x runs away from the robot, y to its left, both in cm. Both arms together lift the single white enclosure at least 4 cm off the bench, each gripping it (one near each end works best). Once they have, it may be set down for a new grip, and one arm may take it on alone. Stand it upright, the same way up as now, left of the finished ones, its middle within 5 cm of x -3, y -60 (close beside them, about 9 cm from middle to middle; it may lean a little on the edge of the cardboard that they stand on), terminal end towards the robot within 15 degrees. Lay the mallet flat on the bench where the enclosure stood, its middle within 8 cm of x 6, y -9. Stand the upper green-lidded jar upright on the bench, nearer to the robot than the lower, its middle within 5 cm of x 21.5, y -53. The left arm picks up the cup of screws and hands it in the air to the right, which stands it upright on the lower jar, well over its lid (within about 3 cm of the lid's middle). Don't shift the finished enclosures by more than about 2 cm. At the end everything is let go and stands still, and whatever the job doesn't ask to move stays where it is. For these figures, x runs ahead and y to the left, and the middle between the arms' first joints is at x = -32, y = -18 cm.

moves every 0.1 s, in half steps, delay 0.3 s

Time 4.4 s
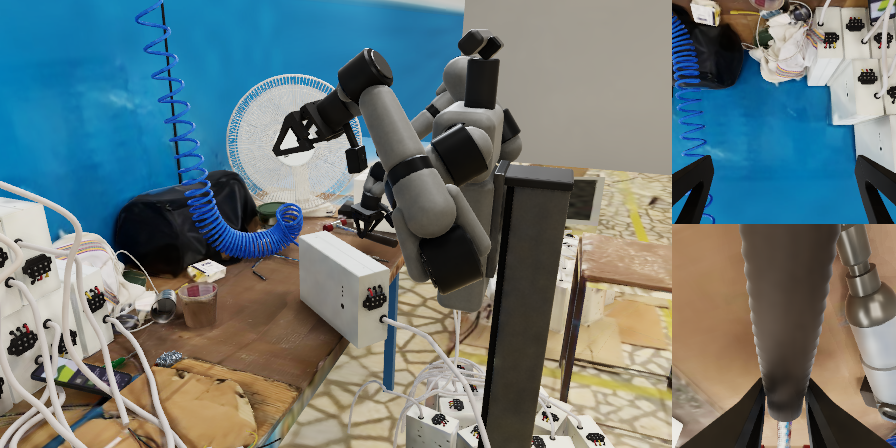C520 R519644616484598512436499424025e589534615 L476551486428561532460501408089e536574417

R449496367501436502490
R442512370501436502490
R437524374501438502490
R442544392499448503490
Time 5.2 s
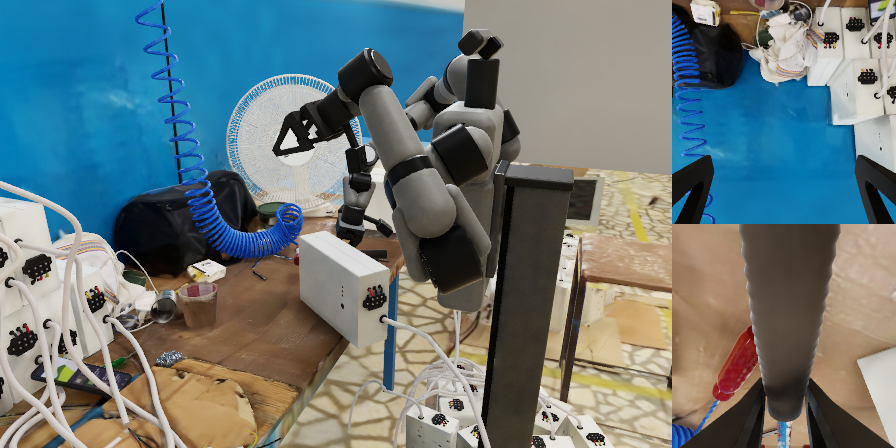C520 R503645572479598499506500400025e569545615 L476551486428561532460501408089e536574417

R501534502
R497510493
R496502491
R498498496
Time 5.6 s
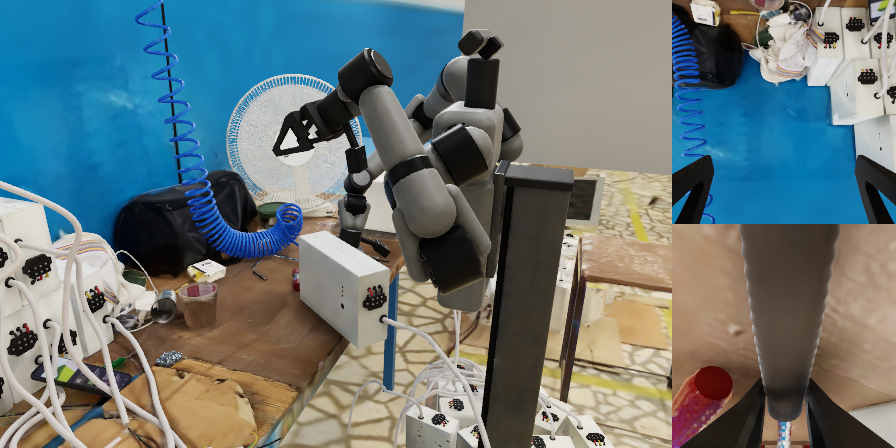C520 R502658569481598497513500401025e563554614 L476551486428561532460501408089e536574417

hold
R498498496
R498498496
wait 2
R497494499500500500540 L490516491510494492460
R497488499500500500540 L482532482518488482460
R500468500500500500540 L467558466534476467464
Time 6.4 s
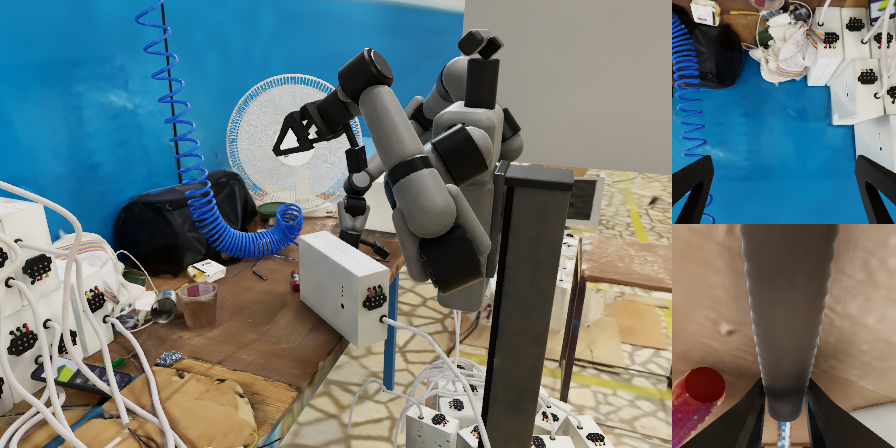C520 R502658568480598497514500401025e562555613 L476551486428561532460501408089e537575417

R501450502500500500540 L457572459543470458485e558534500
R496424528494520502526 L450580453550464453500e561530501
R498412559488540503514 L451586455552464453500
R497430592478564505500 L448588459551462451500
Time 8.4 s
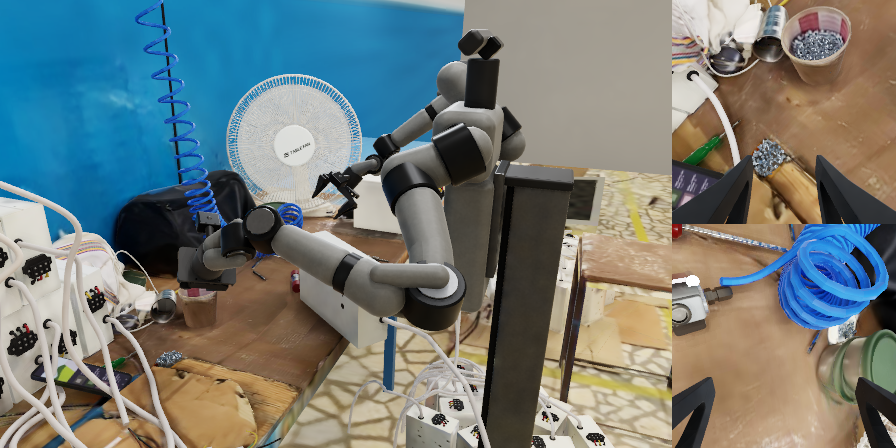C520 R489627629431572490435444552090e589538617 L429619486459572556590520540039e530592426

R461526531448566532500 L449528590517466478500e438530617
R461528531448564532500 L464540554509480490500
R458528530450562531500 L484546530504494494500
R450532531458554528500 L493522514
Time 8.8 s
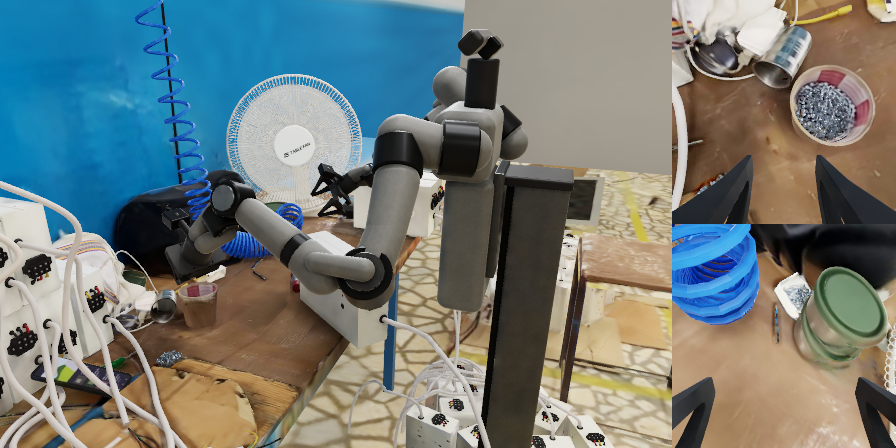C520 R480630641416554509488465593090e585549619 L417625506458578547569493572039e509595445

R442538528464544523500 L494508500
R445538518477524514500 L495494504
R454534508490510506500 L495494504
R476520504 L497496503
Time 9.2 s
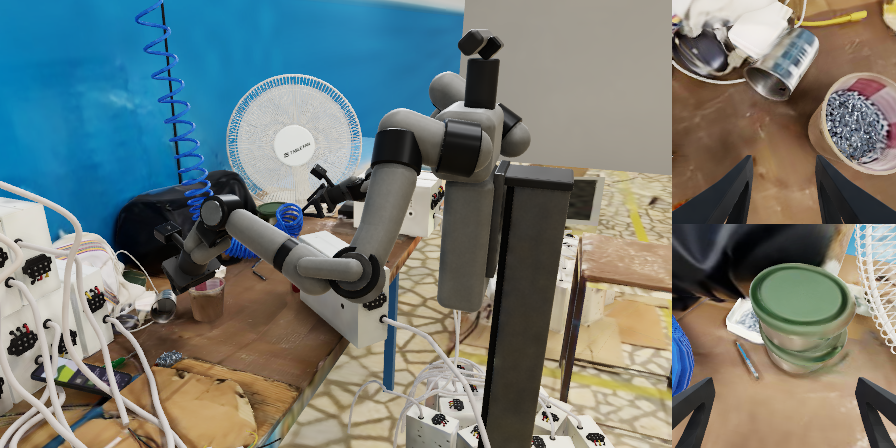C520 R470635649414542529529494595090e579562618 L416632509461579547566489574039e507597451

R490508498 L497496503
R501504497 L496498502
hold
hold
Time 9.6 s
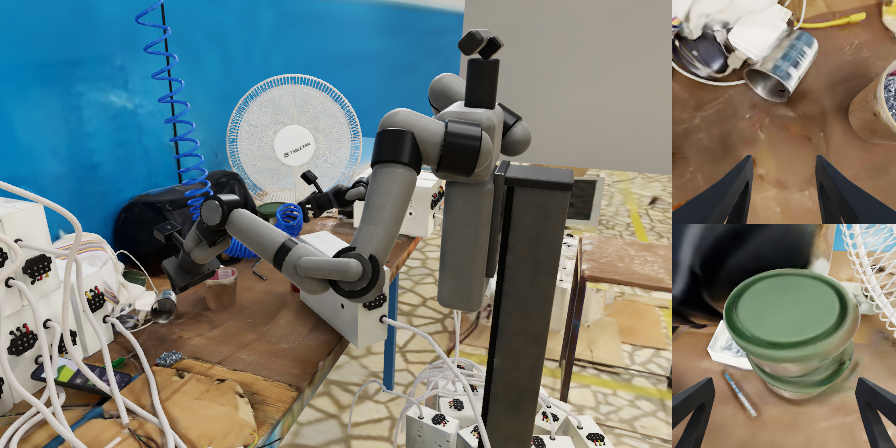C520 R464638651414540532535500594090e573570616 L416632509461579547566489574039e507597452

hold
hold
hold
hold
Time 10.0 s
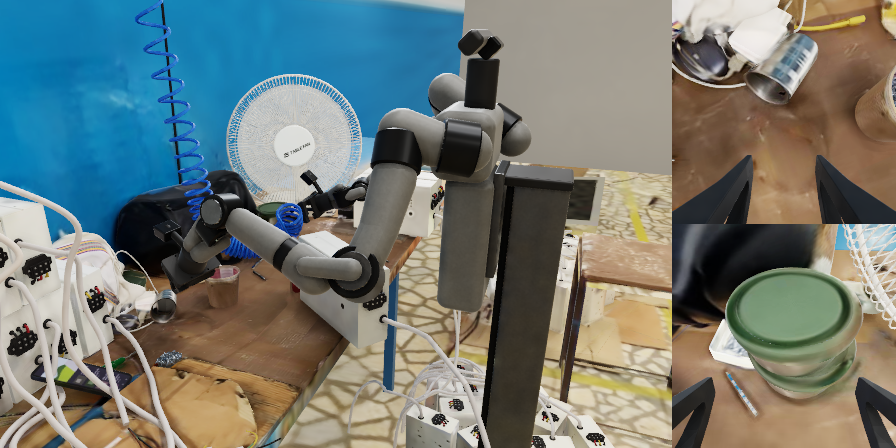C520 R464638651414540532534500594090e573570616 L415632509460579547567489574039e506597452

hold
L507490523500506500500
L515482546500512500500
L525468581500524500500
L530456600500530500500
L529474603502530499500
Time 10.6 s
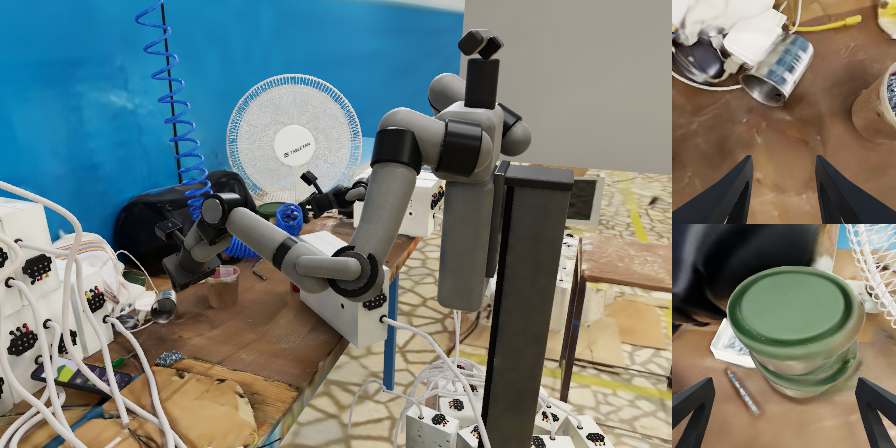C520 R464638650414540531534500594090e573570616 L416631512461579548568490572039e505596452

L518498592502524499500
L507528558501514497500
L501542530501506497500
L496528506
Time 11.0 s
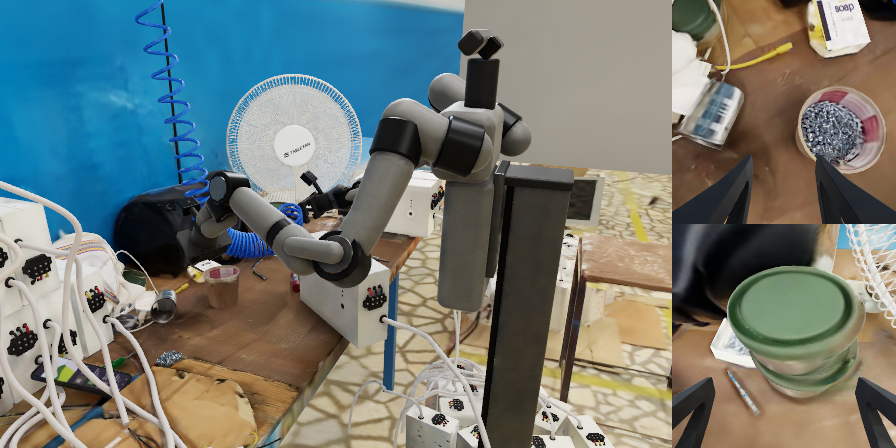C520 R464638650414540531534500594090e573570616 L421626533470578555582491557039e500592457

L501510502
L505504502
L505504502
L504504500
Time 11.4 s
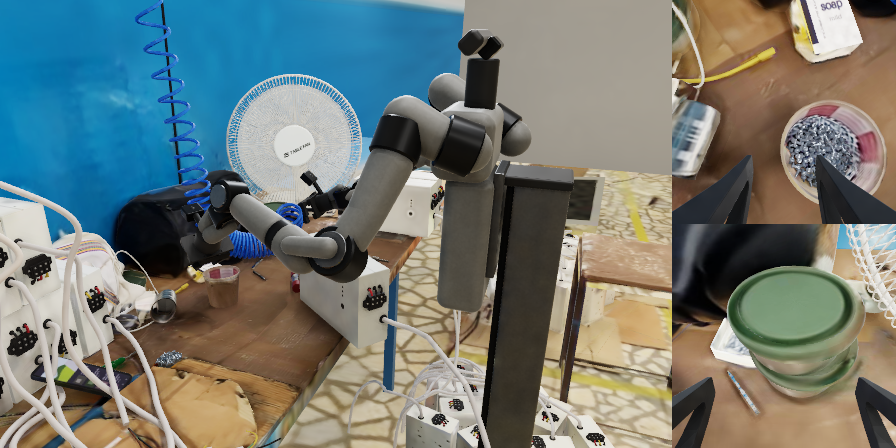C520 R464638650414540531534500594090e573570616 L421631537472578555583491555039e499592460

L504504500
L503502501
hold
hold
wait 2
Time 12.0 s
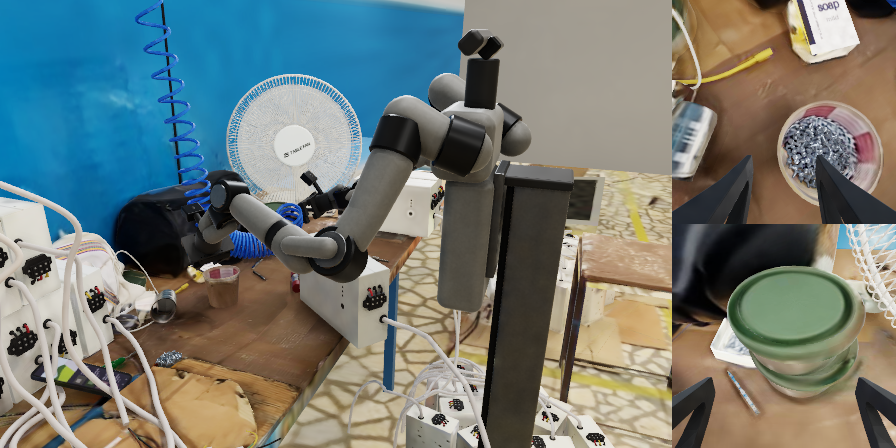C520 R464638650414540531534500594090e573570616 L421631537473578556583490554039e499592460

R482506509 L500516504
R465514521 L498530510
R455516523 L497538514
R451516514 L495538515
R457514507 L497536514
R461508505 L496536512
R469502504 L496530510
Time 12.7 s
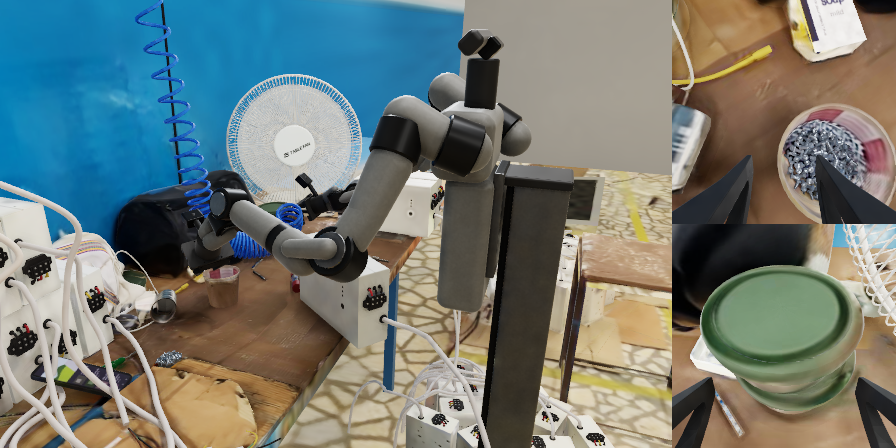C520 R460642655414541532534499594090e568574614 L420637539473578556583490554039e499593462

R477500503 L499526507
R482500503 L500512506
R482498503 L502504504
R487498501
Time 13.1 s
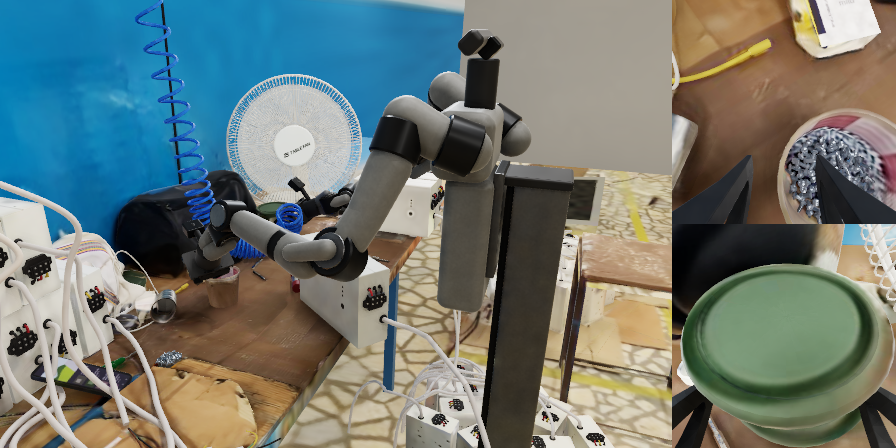C520 R454645656414541531534500594090e561578610 L419643541473578556583490554039e499594465

R491498499
R496498500
R495498498
R495498498
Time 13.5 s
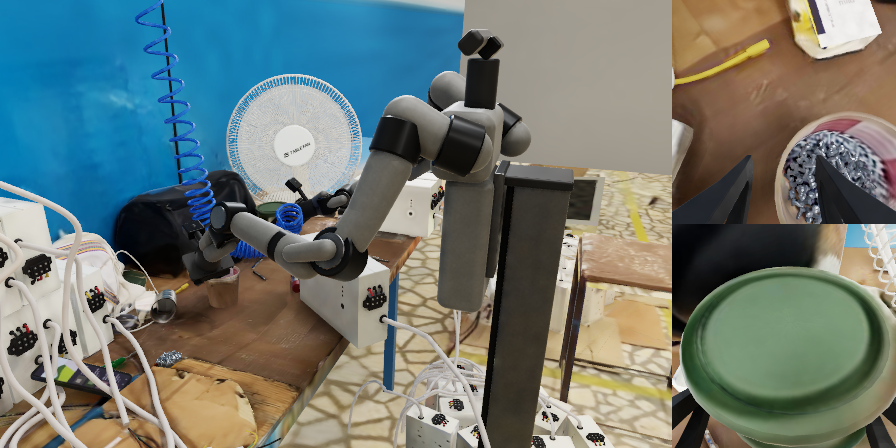C520 R452646657414540531534500594090e559579609 L419644542473578556583490554039e499594466

R496498500
R497498499
hold
hold
R500500500500500500490 L498500501500500500460
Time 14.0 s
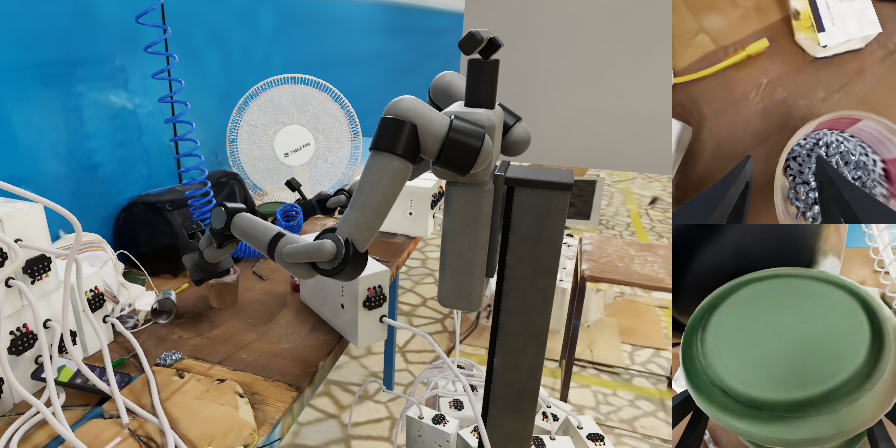C520 R452646657414540531534500594090e558579609 L420644542473578556583490554039e499594466

R500498500500500500490 L500502500500500500460
R500498500500500500494 L499500498500498500475
R501500502500500500495 L499500498499498498491
R502500504500500500495 L499502498499500498491
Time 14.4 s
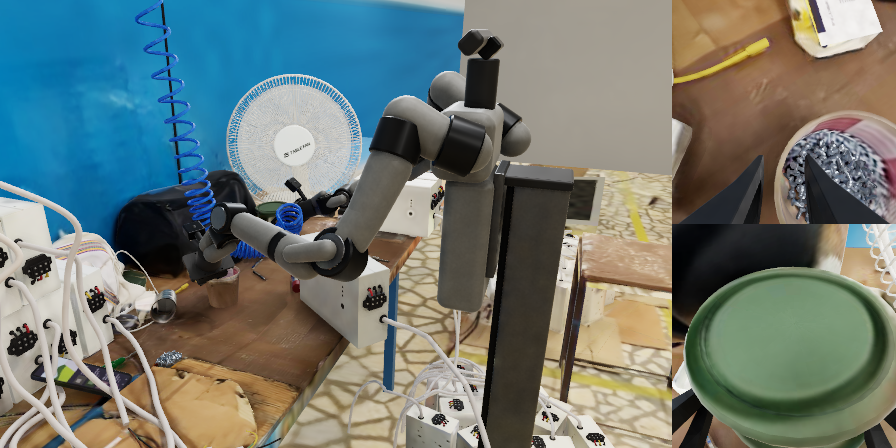C520 R452646657414540531534500594086e558579609 L420644542473578556583490554017e499594466

R500500500500500500505 L500500500500500500491
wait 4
R513488495 L500478500
R528476490 L500454500
R555482486 L498422501
R578492496 L490394502
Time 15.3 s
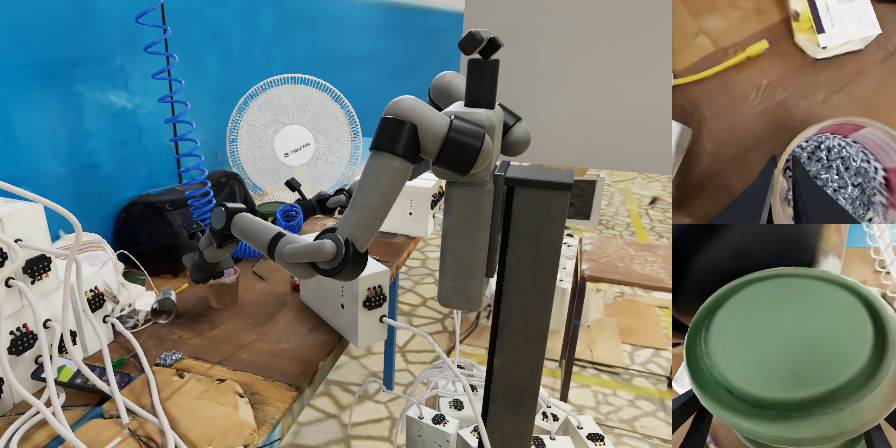C520 R452645655414541530533501594086e561578610 L420644542473578556583490554009e499594466

R587502490 L483378501502500506491
R586508482 L488380503
R582500483 L492384501
R581498486 L493384503
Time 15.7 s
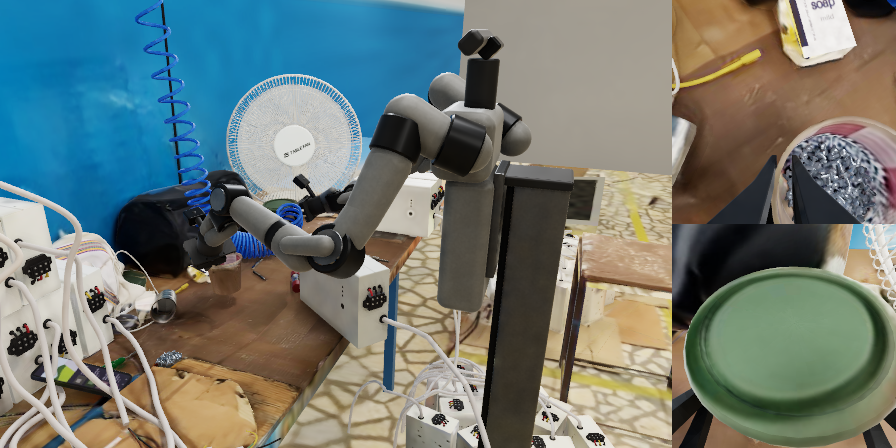C520 R460642651413540529532500595086e569574614 L421633542475579556583488555009e497591465

R570508491 L493386505
R558520493 L496388506
R533540495 L498406505
R514556498 L498426505
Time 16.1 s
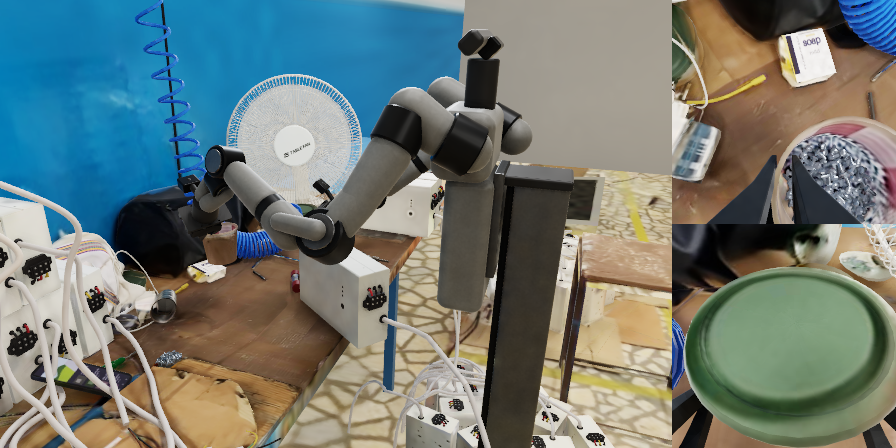C520 R477644645414541529532500595086e580569617 L420611542474579555582488556009e493584466

R505554502 L500456504
R495540493 L502476504
R494526496 L502484504e495482489
R490514498 L502486504e495478487
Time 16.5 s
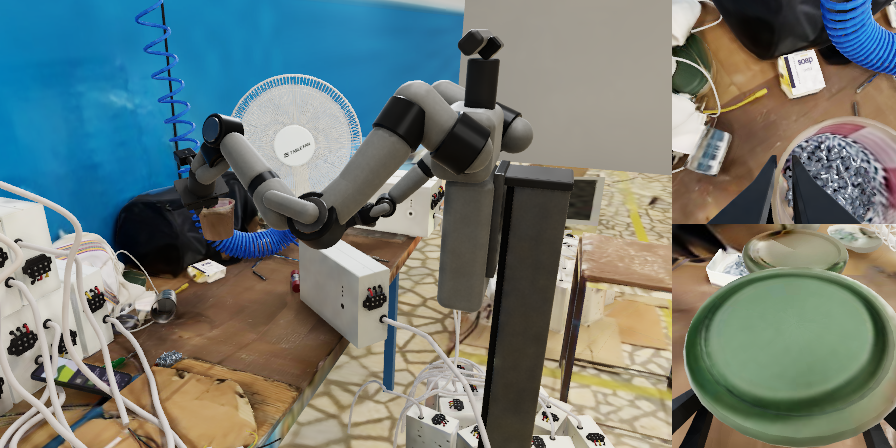C520 R483652646415542531534499594086e582572616 L419600542474579555583489555009e490578466

R496506502 L491484499500500506491
L490482496500498506491
L496486500
L500492504
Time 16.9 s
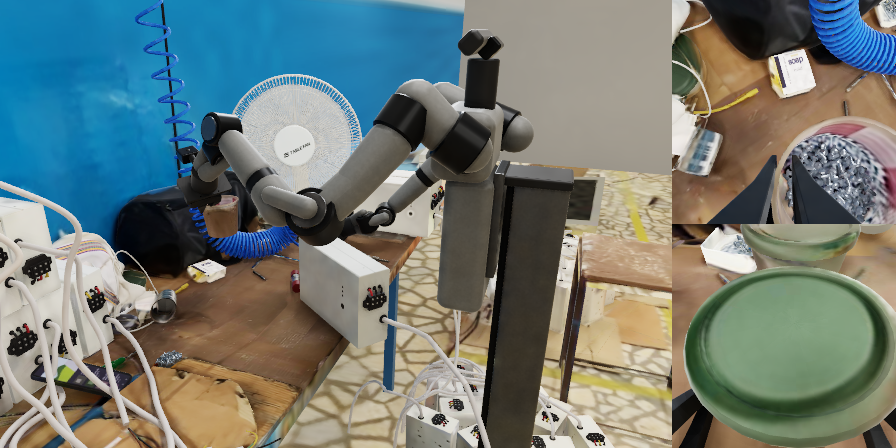C520 R482657645415542531534500594086e580577614 L421599543476579556583487554009e489576465

L501498502
hold
hold
hold
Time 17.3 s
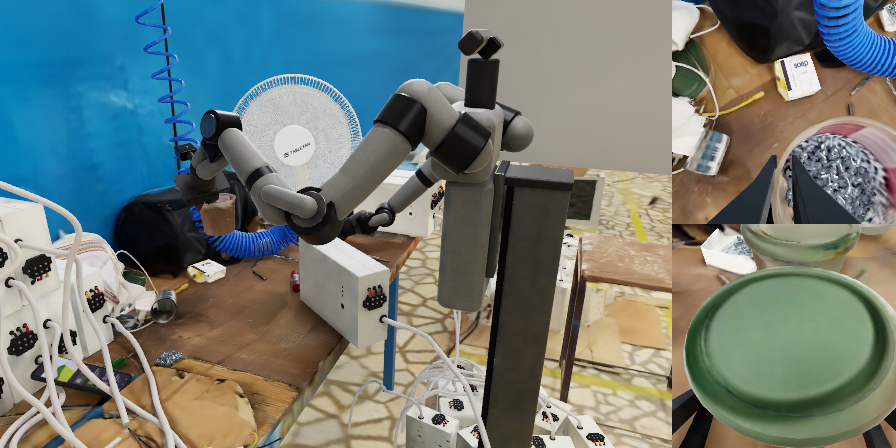C520 R482657645414541531534500594086e580577614 L420597542474578557583488554009e489576465

hold
hold
hold
R509500496500500500514 L514500523500510500491
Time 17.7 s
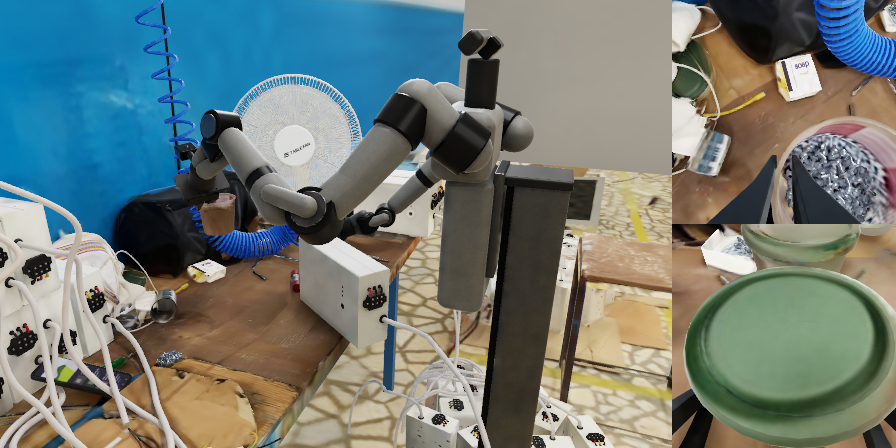C520 R482657645414541531534500594086e580577614 L420597542473578556583489555009e489575465

R517502493500500500505 L527500545500520500491
R541486485 L547496578500534500491
R563472478 L555494596500540500491
R547440463503484503500 L560490607500544500491
R519412451504470509500 L562488613503546501491
R490392433503458514500 L567486620503548501491
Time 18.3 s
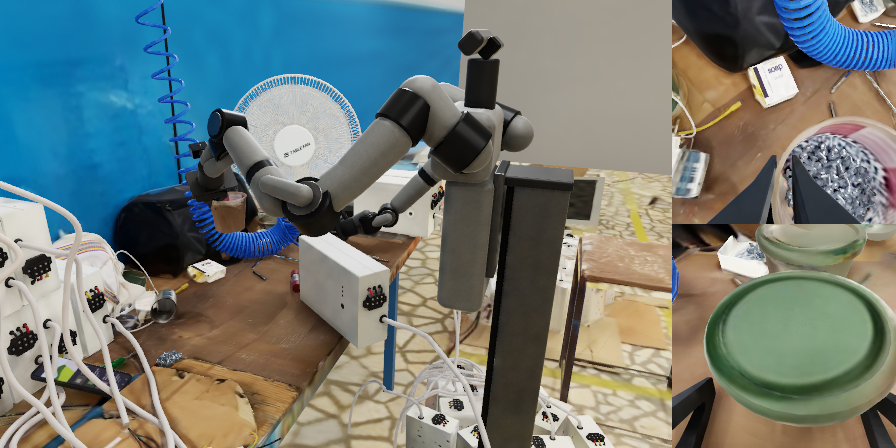C520 R484655641413539529532501595090e582574615 L427599553483579559591489540009e487571467

R474382433504456516500 L569486621502548499491
R471386430505458513500 L566486613502546499491
R471394425504458509500 L564486608502544499491
R468394422502458506500 L551490583502534499491
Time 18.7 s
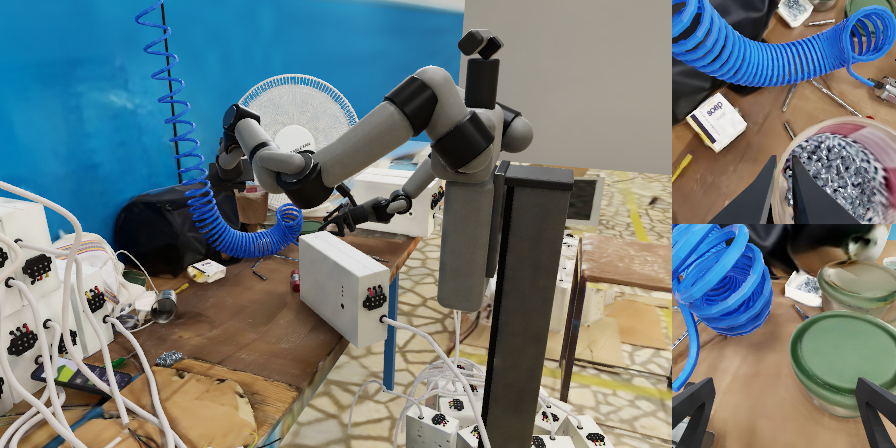C520 R486638628406532509510502599090e589561618 L439599574502579561599489510009e485561477

R467394425503458501500 L541492563502524499491
R467402429502460499500 L524496531502512499491
R466408434502464499500 L512500512
R471428451500474500500 L505500502
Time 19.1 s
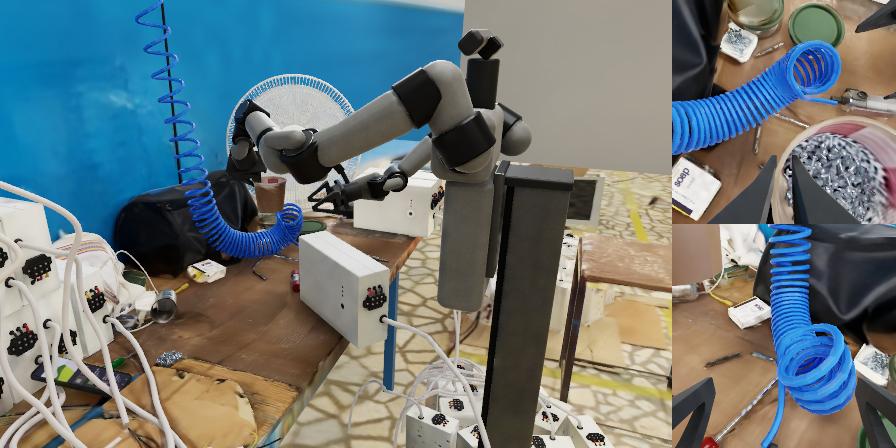C520 R478614608406525475475500597090e590549619 L449597593519578559598489483009e485555490

R478442463500482500500 L505500502
R491474484499492498500 L505500502
R498490494 L505502502
L505500502
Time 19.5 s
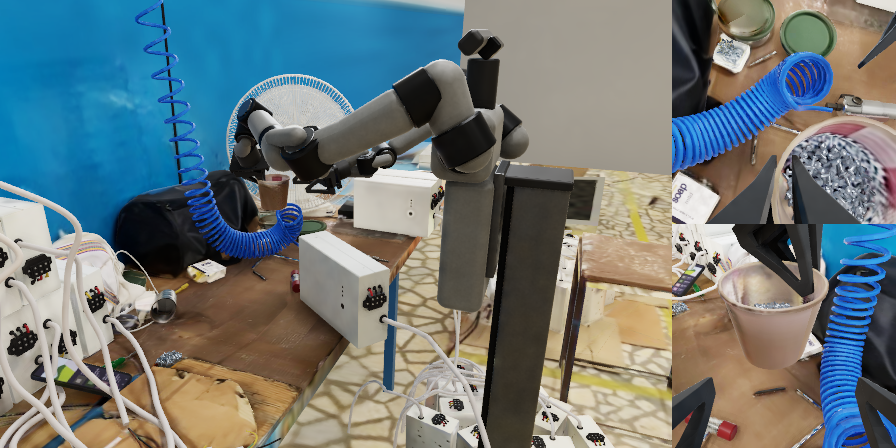C520 R473600598413525458456499590090e590542618 L450597594520578559598490481009e486555492

L505500502
R502500504 L503500503
hold
hold
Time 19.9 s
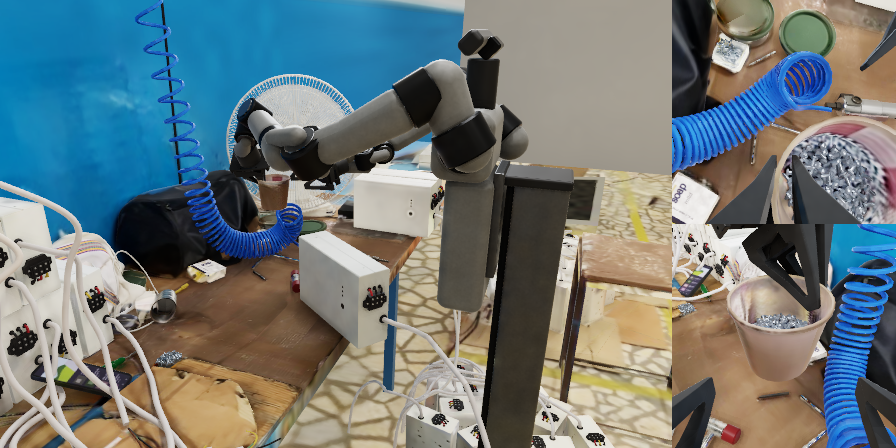C520 R472598597414525456454498589090e590541618 L450597594520578559598489481009e486555492

hold
hold
hold
hold
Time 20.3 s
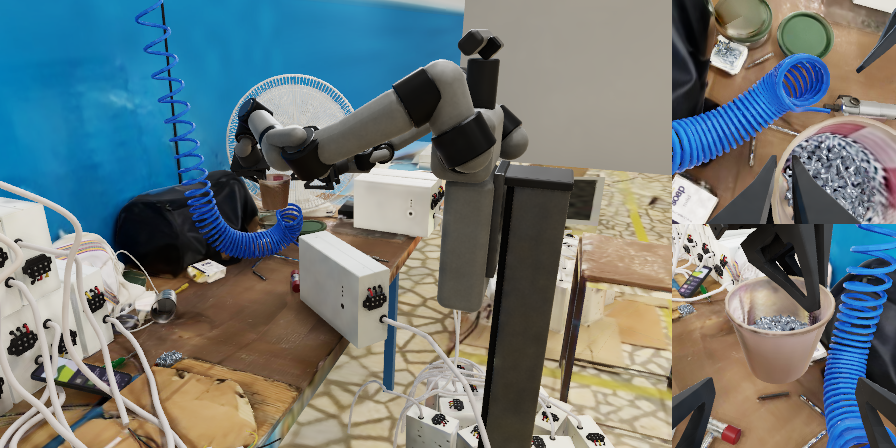C520 R472598597414525456454499589090e589543618 L451597595520578559598489481009e486555493

R481508486
R460514471
R443518461
R437518463
R445518471
R453514476
R474510489
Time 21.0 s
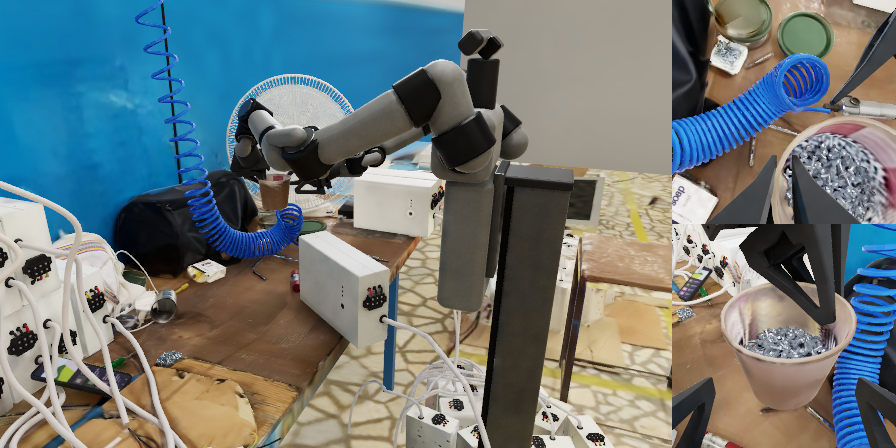C520 R465601591414526455454501589090e585547619 L451597595520578559597489481009e486555493

R490506498
R500504504
R500504504
R500504504
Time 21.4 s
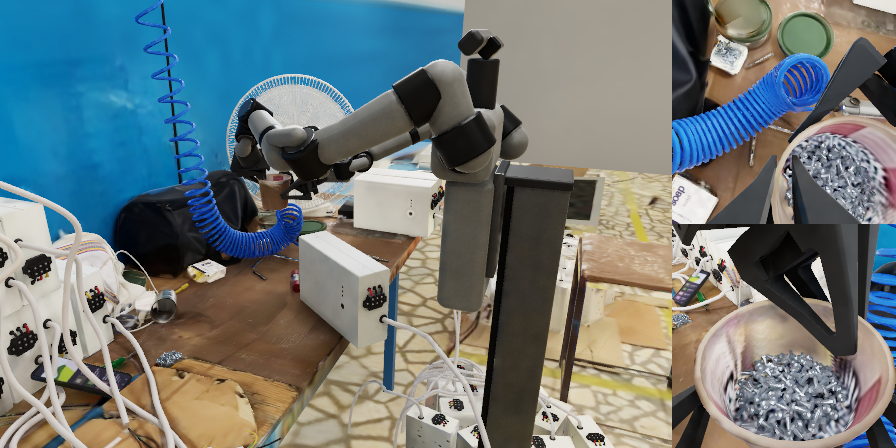C520 R458602587414525455453501588090e579553619 L451597595520578559598489481009e486555493

R500504504
R500502504
hold
hold
hold
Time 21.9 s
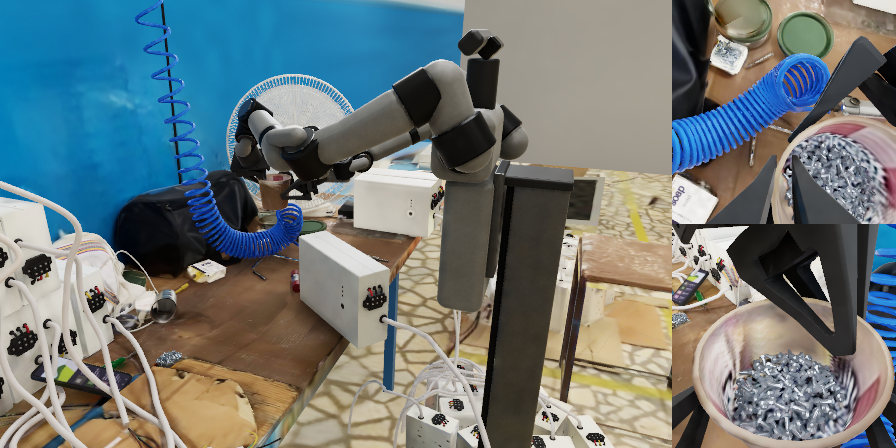C520 R458602587414525455454500589090e579553619 L451597595520578559597489481009e486555493

R500502500500500500494
R500502500500500500494
R500500500500500500488
R500500500500500500488
R499500498500500500488
R500500496500500500488
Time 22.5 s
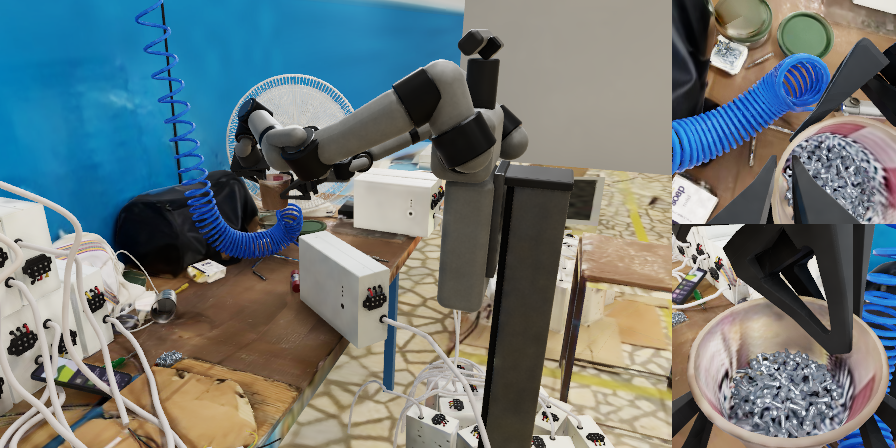C520 R458602588414526456454499589081e579553619 L451597595520578559597489481009e486555493

R501500497500500500494
R500502500500500500494
R500502500500500500494
R501502497500500500504
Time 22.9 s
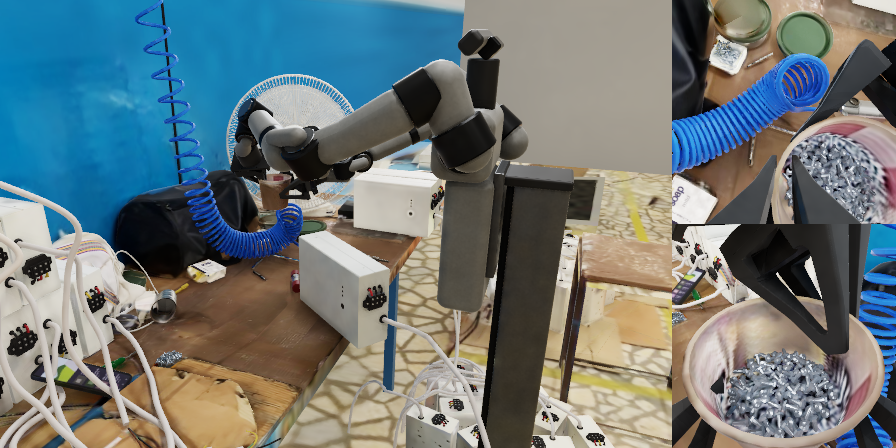C520 R458602588414526456454499589077e579553619 L451597595521578559597489480009e486555493

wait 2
L499496498500500500527
L498492496498500501527
L495470489498500501522
R498492501 L494452481498500501505
R499500520499504503500 L504450457493514514500
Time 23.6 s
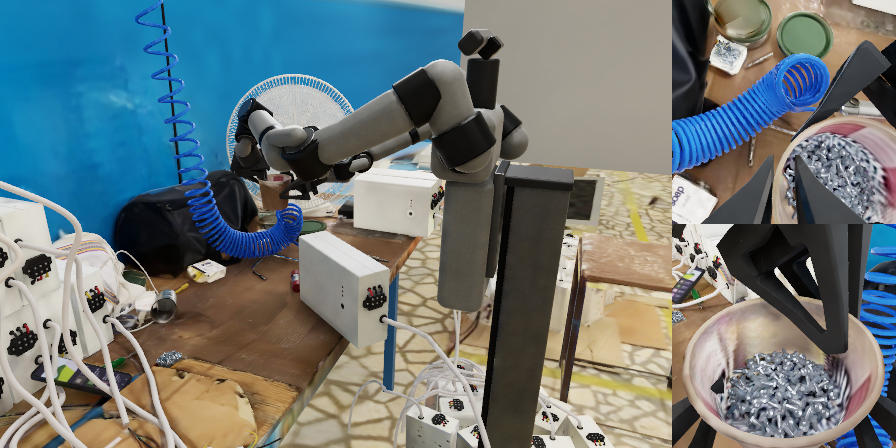C520 R458604588414527456455500589077e579553619 L450596595520578559598489481031e486554492

R503514540499508503500 L511464433485526526500
R498520579500520500500 L523508415474540543500
R490524606499530498500 L529538408471548555500
R483518622498536501500 L538554404469552556500
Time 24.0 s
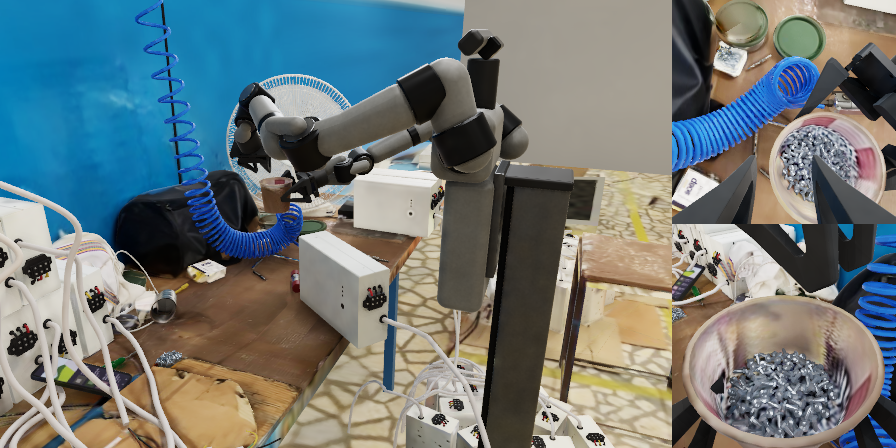C520 R458605590413525458456499590077e579554619 L453587589520582554596496471034e485548487

R481512622499538503500 L535554401469550556500
R483518615498538501500 L531544403471552555500
R481526612498538501500 L536540405473556555500
R481534616498542501500 L543534400473560550500
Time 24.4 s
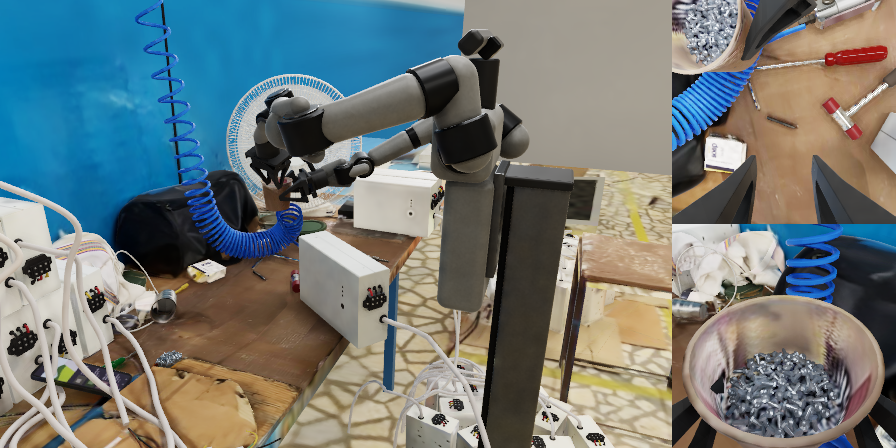C520 R456611615406527480479499598077e578557619 L462597572501595531575520437034e487538473

R484542619498544501500 L550530395475564545500e542454424
R487556616496548502500 L557518392478568535500e553454413
R486566612496550502500 L565514385476570525500
R484570587496540502500 L569504383477572514500
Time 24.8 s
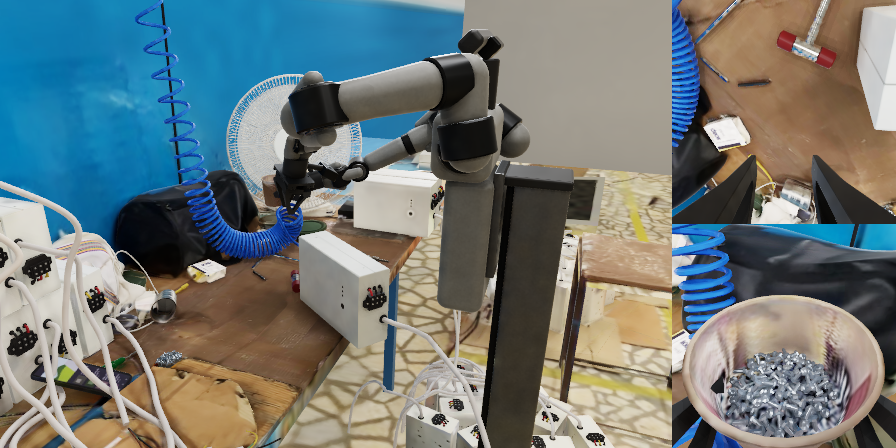C520 R453616635404527504503498600077e575563618 L471605556480596519537526411034e493529461

R481568564498530501500 L570492387479572507500
R478562531498516501500 L561486397481562497500
R474552506 L558484411483552490500
R480538493 L539486438489534494500
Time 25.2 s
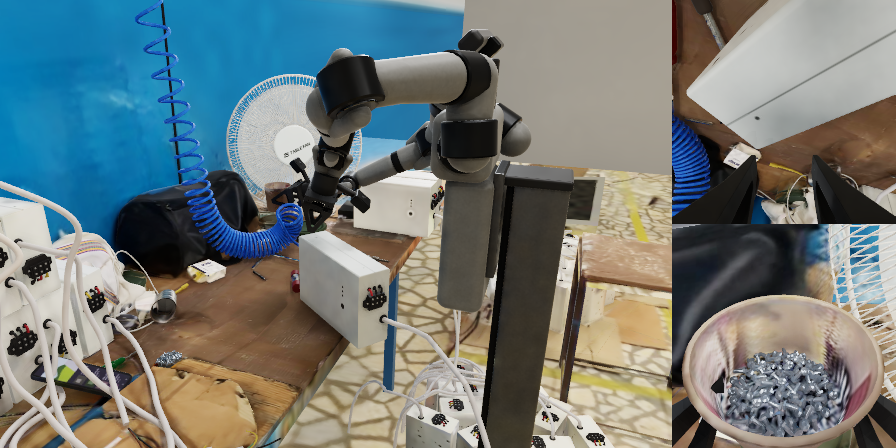C520 R452629659410527534535499594077e565574613 L487608535476596517481512403034e505520446

R488524492 L530492457491524495500
R497518493 L517498478497512497500
R499514492 L505498491
R500510494 L503500497
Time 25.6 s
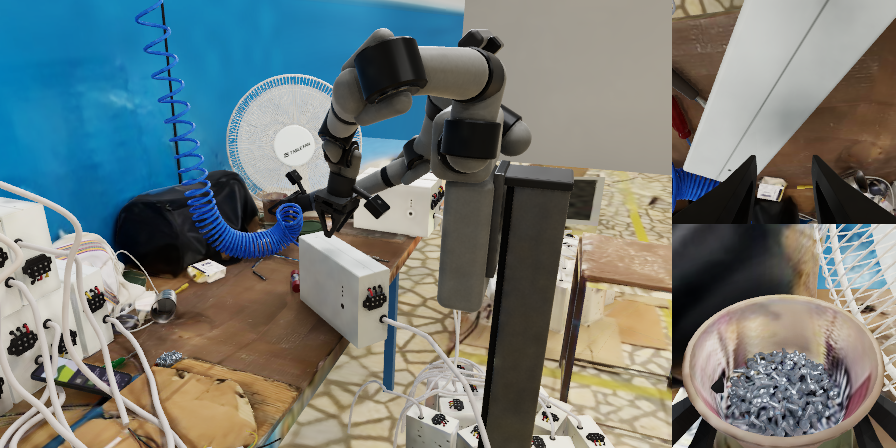C520 R449638662412526539540499592077e557582607 L497605520485598513450504413034e517514437

R500508494 L503502497
R500508494 L503502497
R500508494 L503502497
R500506494
